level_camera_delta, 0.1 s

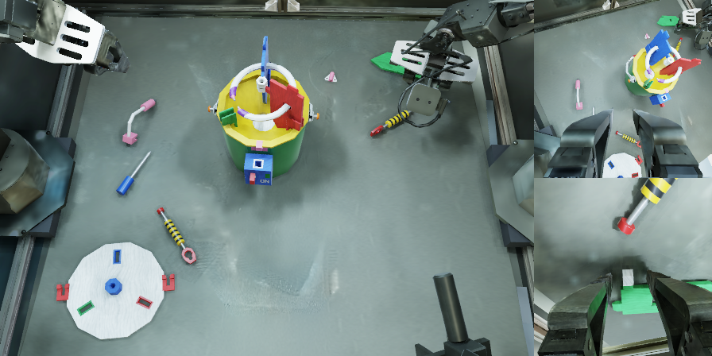R 300 822 608, 6 98 17, -94 0 34, 33. L -203 527 429, 43 83 36, 85 -23 -47, 23. Camera 836, -1 90 44, 100 1 0

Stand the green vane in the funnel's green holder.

R500500500500500500495 L500500500500500500501
